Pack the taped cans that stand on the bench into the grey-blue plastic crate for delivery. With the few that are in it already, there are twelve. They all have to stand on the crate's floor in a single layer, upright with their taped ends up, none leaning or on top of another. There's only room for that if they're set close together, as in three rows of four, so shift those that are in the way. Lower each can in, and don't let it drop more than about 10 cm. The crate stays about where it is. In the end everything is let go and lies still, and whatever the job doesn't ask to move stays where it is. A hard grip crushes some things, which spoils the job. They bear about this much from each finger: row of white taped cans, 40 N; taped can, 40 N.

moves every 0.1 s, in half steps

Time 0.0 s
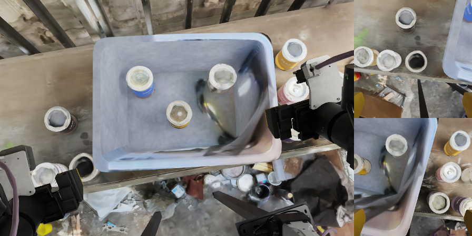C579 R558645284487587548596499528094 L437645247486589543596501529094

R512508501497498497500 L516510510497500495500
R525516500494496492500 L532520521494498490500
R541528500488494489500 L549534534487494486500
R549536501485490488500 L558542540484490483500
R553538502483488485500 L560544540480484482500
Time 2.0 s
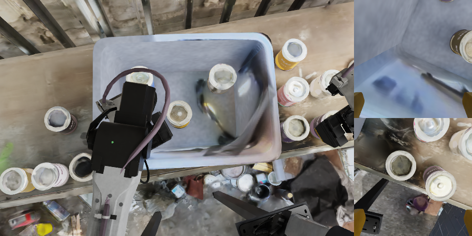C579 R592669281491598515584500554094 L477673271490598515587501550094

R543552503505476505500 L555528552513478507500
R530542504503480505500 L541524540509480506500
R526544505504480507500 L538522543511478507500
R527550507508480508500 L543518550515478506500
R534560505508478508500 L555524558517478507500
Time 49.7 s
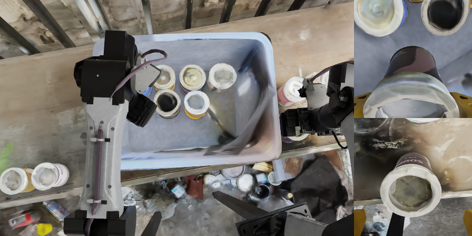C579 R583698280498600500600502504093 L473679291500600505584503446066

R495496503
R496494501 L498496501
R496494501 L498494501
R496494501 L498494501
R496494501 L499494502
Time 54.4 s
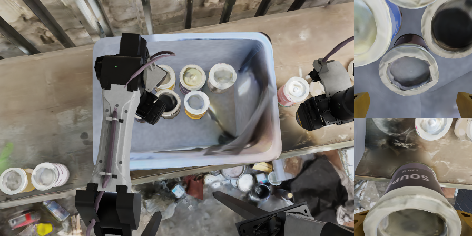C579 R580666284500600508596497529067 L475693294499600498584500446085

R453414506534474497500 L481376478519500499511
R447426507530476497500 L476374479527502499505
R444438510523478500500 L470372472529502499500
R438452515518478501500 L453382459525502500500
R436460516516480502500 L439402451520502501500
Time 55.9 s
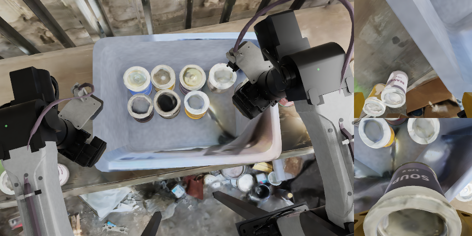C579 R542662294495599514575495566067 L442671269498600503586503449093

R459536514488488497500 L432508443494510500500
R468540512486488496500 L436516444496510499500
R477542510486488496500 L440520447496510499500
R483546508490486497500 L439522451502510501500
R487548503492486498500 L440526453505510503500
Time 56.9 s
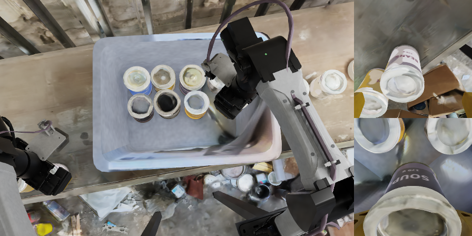C579 R536681296499600500567501574067 L420690253502600495585496448093

R497510497501494502500 L473498476507508504500
R497504497501494502500 L482490483507506506500
R497498497 L485490486507506506500
R496492499 L485490488507504506500
R496492499 L483490485507504506500
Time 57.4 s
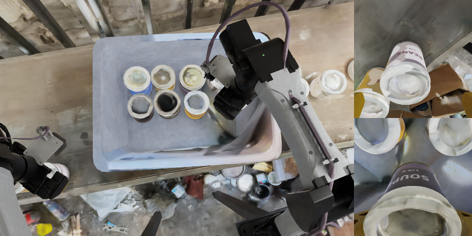C579 R536683296499600499567501574067 L417693252502600495585496447093

R496492499 L481490485507504506500
R496492501 L481490485507504506500
R496492501 L481490485507504506500
R498492501 L485488488507502506500
R498492501 L490484489507502506500
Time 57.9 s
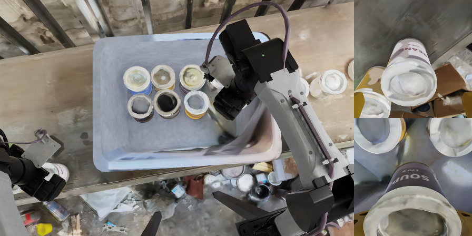C579 R536683296499600499565501576067 L415695250501600496584497447093

R499492502 L492480492507502506500
R499494502 L492478492507502506500
R499494502 L492476492507502506500
R500494500 L492478492507502506500
R500494500 L493480494505502505500
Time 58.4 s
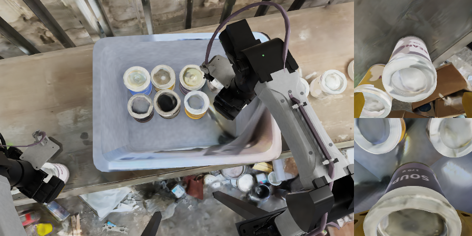C579 R536683296499600500565501576067 L415694250500600498584499446093

R500494500 L497488497
hold
hold
hold
hold
R499518496 L500514494
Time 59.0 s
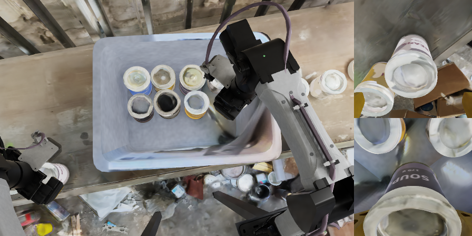C579 R536683297499600501565500576067 L414693249499600499584501446093

R500538492498500499500 L501528488499500498500
R501564488495500497500 L501546488
R501584488491500496500 L502554494
R497592495491500496500 L500550500
R496592501491500496500 L501546502
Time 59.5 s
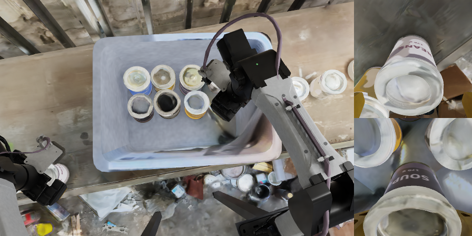C579 R535693298497600505565498576067 L414701248498600500584502446093

R495588503491500496500 L499540504
R496588499489500495500 L499540502499500498500
R498576493487502495500 L502536501
R501564490487502495500 L504530499495500495500
R501556490487502495500 L504524499495500495495
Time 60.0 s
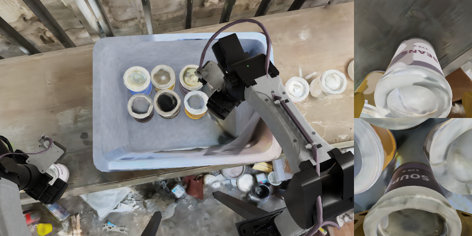C579 R533701301497600506565498576067 L413703249496600501584504446092

R501552488489502495500 L502522501495500495495
R501548488489502495500 L502522499495500495490
R504542486489502495500 L504522501495500495490
R504538486489502495500 L502520501495500495490
R504538485487502495500 L502514501497500495490
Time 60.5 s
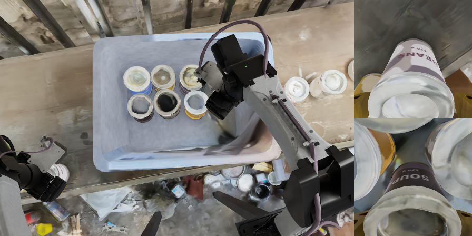C579 R533703301496600506565498576067 L413706249498600499584501445075

R504538485487502495500 L499504502501500498490
R504538486489502495500 L498498506502500501490
R503532488491502496514 L496478507504500501490
R502518494496502499510 L496460509505500503490
R499496502 L493430513507500504495
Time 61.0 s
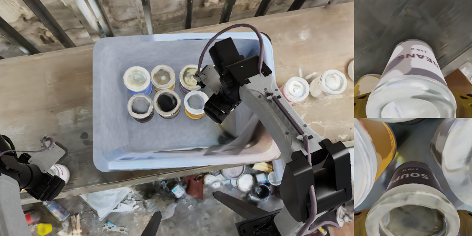C579 R533707300498600502565500576077 L414705248500600497584499445067

R499482502 L492404514509500506495
R498470506502500501500 L491390518513500507495
R499434512 L496366514512500509505
R497398520510500503500 L502342509512500509500
R504372524511500505511 L516330508517500513500
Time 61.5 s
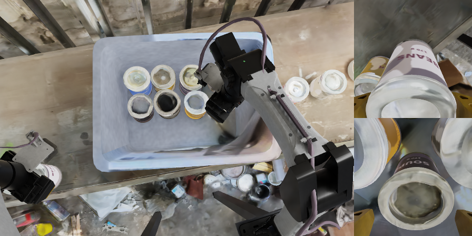C579 R534700298500600498565502576079 L414685248502600495584496446067

R514358524513500505511 L533330509523500516500
R527354522515500506512 L565348513530500520500
R540354521515502506506 L590360520538498522500
R551374518519502505500 L599388524535496515500
R553396520525502507500 L593412524530494510500
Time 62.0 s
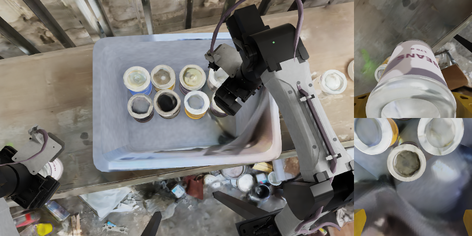C579 R538676301499600502567500574093 L427662251492599510581513443067

R557412513525502507500 L586432529526492505500
R546424506521500506500 L561450520518490501500
R554424508524500504500 L563452519519490499500
R560426508524500502500 L573450521519490497500
R574424511526500503500 L588448527521492497500
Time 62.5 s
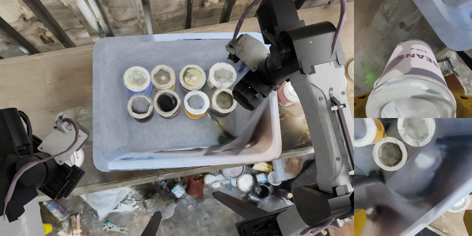C579 R548668303497599510569495572093 L441658257492598516581515444067

R558432507522500502500 L568450518521490497500
R563442506519498499500 L566456515518490494500
R568452508515498498500 L574460519516490494500
R584456510515500498500 L588462525517492492500
R566460507515500498500 L568468518512492493500
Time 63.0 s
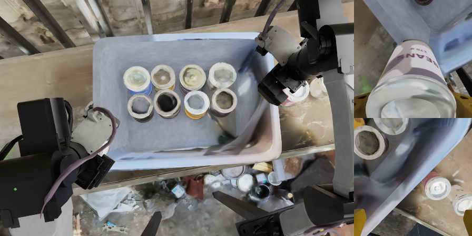C579 R561663305498599515571491570093 L456655262495598521582516445067

R563476506509498496500 L564482517508488492500
R563488506505498497500 L571494521503490490500
R576500510501500496500 L584504526499490489500
R560502509 L563502521500490492500
R553520512494498498500 L561508520498490493500
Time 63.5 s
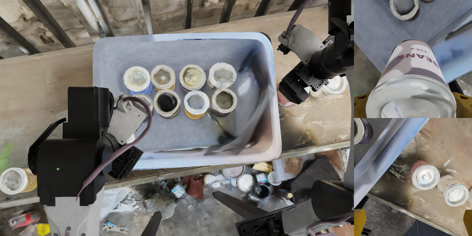C579 R572665306499599514572491568093 L468657266498598519583512446067

R553532512490498499500 L565512521496490493500
R561544512485500500500 L577522529491492494500
R547532508490500499500 L558516522495492495500
R538536506492498500500 L553520520493490496500
R532542504494498500500 L555526521492490498500
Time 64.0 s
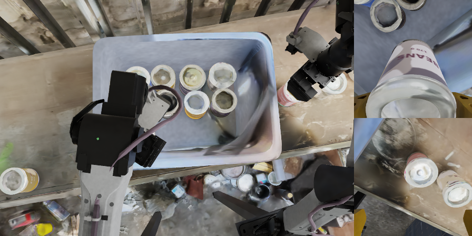C579 R579673308499600506573497568093 L480664270500599511584506447067

R537562501489500501500 L563540527488492499500
R530554496489500501500 L551530520490492497500
R522556495491500502500 L544530520494492498500
R515550498 L541524519498492499500
R516550496498502499500 L544528520498494499500
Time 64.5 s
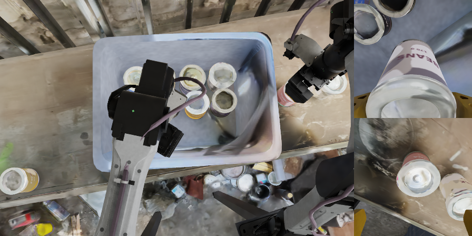C579 R582686308499600501574500568093 L488675274499600501585501448067

R514542493 L541528519498494499500
R514530493 L533522517498494499500
R516514494 L524506512
R516508496 L522502510
R516506500 L524500512507498498500
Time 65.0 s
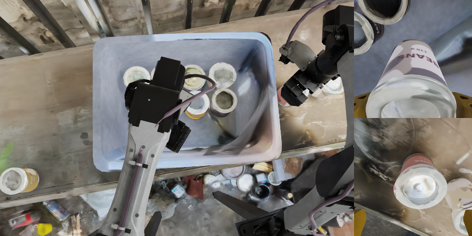C579 R582693308499600499574501568093 L492681276498600498586500449067

R515508500 L524502510507498498500
R516508500504502499500 L523506506
R515510498 L520512501
R516508496 L521516499
R515504498 L519518499
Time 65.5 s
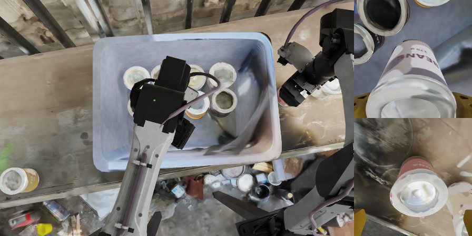C579 R582696309499600500574501568093 L494682278499600501586501449067

R515498498 L516514496
R515494498 L514508495
R515494498 L512504495
R515494498 L512504495
R515494498 L512504495
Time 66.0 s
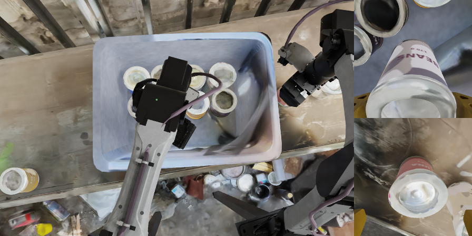C579 R583696309499600500574501567093 L495683278499600501586501449067

R513494497 L512504495
R507494498 L509502496
R502492499 L504502499
R500492500
R500492500
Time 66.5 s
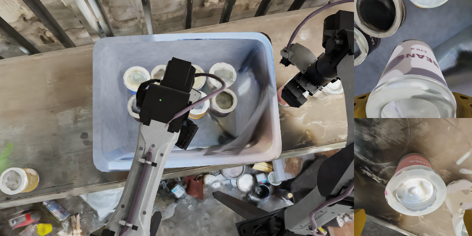C579 R584697308499600500574501567093 L496683278499600500586501450067

R500492500
R500492500
R500494500
R499498502
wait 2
R499514496 L497514497498500499500
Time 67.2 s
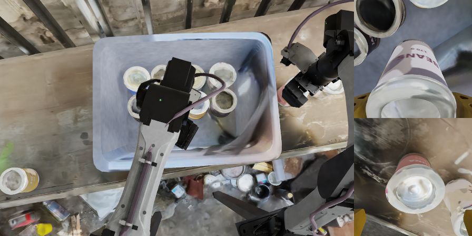C579 R584696308499600502574500567093 L496683278499600500586501450067

R498526491498502499500 L491532494496500501500
R499544489 L491546494
R498552491 L492548498
R499550498 L495552505
R500546500 L494558509
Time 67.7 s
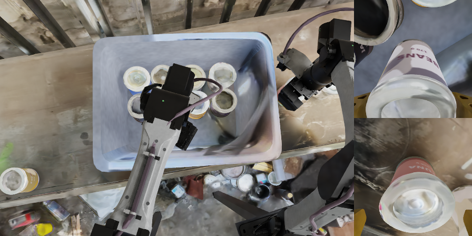C579 R584703308499600503574499567093 L496694278499600499586501450067

R501540502 L494554507
R500540500 L494550507500500500500
R499538498494500500500 L495538505
R499536496492500500500 L493528502
R500532492491500502495 L493520502
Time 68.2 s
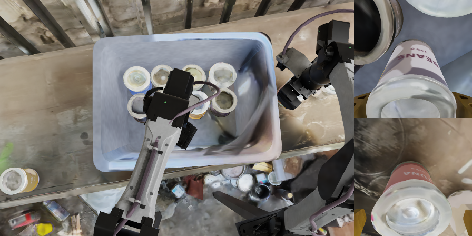C579 R584705309500600505574497567092 L496703280499600500586501450067

R500530494491500502495 L493516502
R500530494491500502490 L493512502
R500528494491500502490 L494506500
R500524494492500500490 L493504502
R499516496496500501490 L494502500
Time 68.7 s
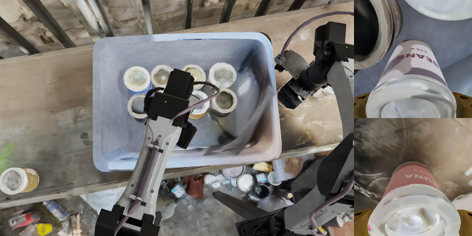C579 R584708309499600502574499567075 L496704280499600500586501450067

R500506500498502499490 L492502500
R501502502500500500490 L494502500
R503484505502500499490 L493502502502500501514
R502468507504500499490 L495500505502500501510
R515440504504500499495 L497484505502500499505
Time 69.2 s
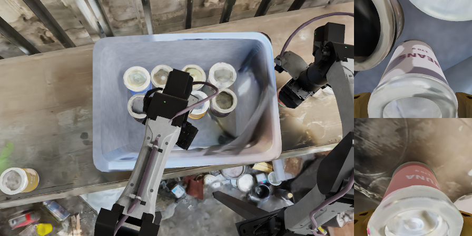C579 R584708308499600500574501567067 L496705280499600500587501450077

R528414505507500498495 L498470506
R533408515513500497495 L500462508504502499500
R547394508516500496505 L493422513509502498500
R557376496514498495500 L485388510509502498500
R561356489516496496500 L456370503511502499513
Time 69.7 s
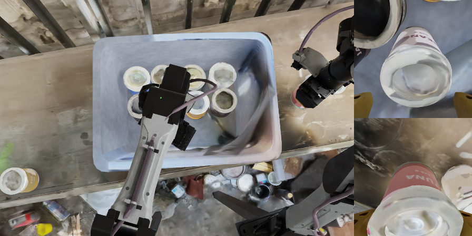C579 R592695305498600496576504565067 L493696279498600495587499451080

R557346488518494494500 L433366497515504498514
R516346479522494493500 L410372480515504498511
R479352472527494491500 L403368477519506497500
R450374470529494491500 L411384477523508498500
R436392475529494493500 L421406479523510500500
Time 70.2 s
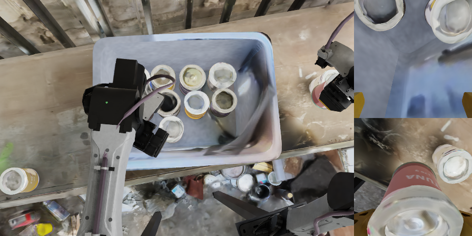C579 R594672299500600505574497567067 L474678274499600497588499453093

R428412477526496494500 L429422477518512501500
R443440479515500498500 L452440479514512502500
R440452476512502501500 L447446480514510502500
R434454476514504502500 L440448476515510504500
R420448473516502502500 L424446468515508504500
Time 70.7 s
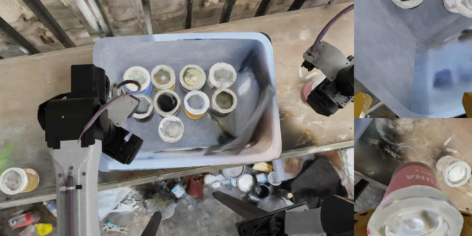C579 R582664296501599513572491569067 L461672271499600501587501451093

R440450478516504502500 L446454471512508503500
R440456476515504504500 L446468469507508504500
R432462474513504505500 L440480468503510503500
R416460472513502505500 L425482462503508503500
R436462477513504505500 L447478467503508503500
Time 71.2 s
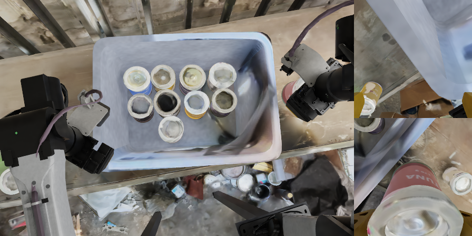C579 R569658293499598519571487569067 L446671266499600502587502451093

R439468474511506507500 L452484469503510503500
R433474472508506508500 L447492467501510502500
R417476470508502508500 L430498461498508501500
R439476474506504508500 L449492472501508502500
R441482474504506507500 L453502475499510502500
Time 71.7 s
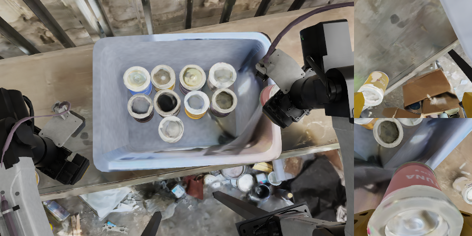C579 R556657290496598520571489569067 L434672260499600499587500450093

R436490475500506506500 L449514474499510502500
R419496468498504508500 L431522470498508501500
R445496475498504506500 L450516477498508499500
R448508476493506502500 L451522481498510499500
R444520477489506501500 L446534484498510501500
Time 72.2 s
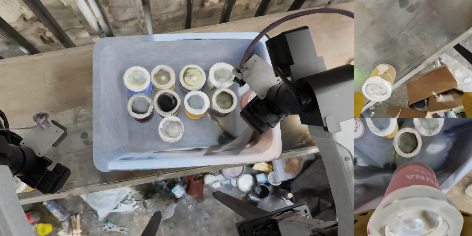C579 R544658287493598518571492570067 L423676256499600499586500449093

R430534475484504500500 L434542476498508499500
R449528480486504498500 L453530481498508499500
R453530481486506496500 L453530481498508499500
R452534479486504496500 L448534484499508502500
R441544474483502493500 L433544478498506499500
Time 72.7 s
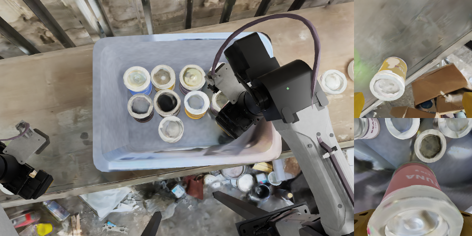C579 R533666284496600507570498571067 L410684252499600500586501449093

R455534482487504495500 L454534480496506499500
R457532483493504496500 L457532483498508499500
R459528481 L458526485499508502500
R458528479498504499500 L455528484498506499500
R464524478 L461530484496506499500
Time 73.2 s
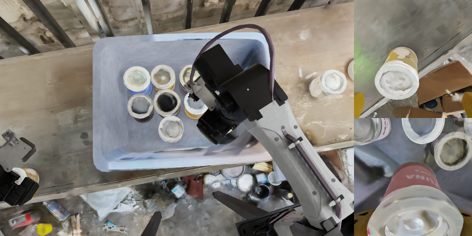C579 R525674281499600501571500571067 L400691248500600499585500448093

R469520484 L466524489498506499500
R477512486 L476510496499506502500
R478508488 L478504496
R480506491 L480502499
R478506490 L475500500
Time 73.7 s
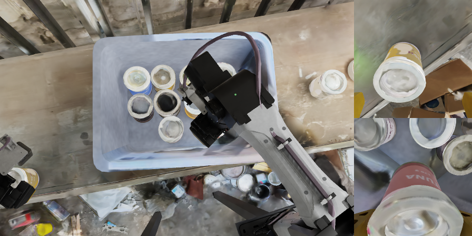C579 R522678280499600500572500570067 L397695246501600498585498447093

R480506489 L473498499503502505500
R480506489 L473498501503504505500
R480506491 L472496503503504505500
R480506491 L476494504503504505500
R484502492 L480490507505502505500
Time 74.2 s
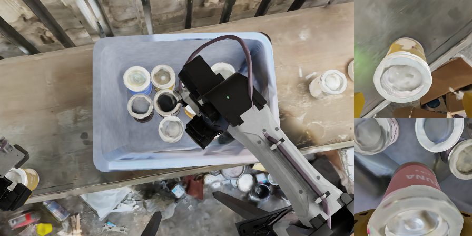C579 R520680279499600500572500570067 L394697245502600497584497446093

R488498491 L483488508504502507500
R491496494 L485486509505502505500
R491496494 L490486508503502505500
R491496494 L490486508
R491496494 L492490506
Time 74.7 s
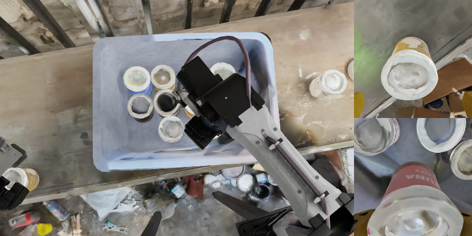C579 R519680279499600500572500570067 L392696246500600499584500446093

R491496494 L495494503
R495496497
R499496498
hold
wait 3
R501510498500498500500 L502514494
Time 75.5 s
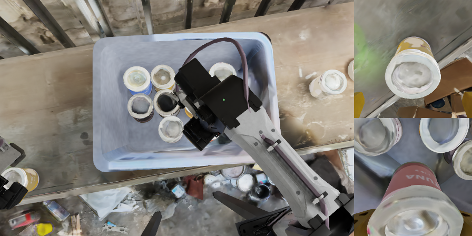C579 R519680278499600500572500569067 L392695247499600500584501446094

R503524495 L505526489498500499500
R504536493 L508546486
R504536493 L513560483495500495500
R501542496500498500500 L509556488
R501548498 L507550489
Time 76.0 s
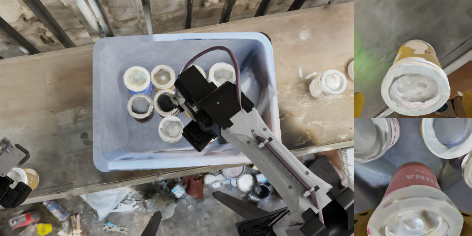C579 R519690278499600500572501569067 L391703247498600501584502445094

R495560503 L506544491
R490568508 L508542492497498497500
R487564511 L509530490
R489564510 L511522488497498495500
R495552505495498497500 L511516488495498495495
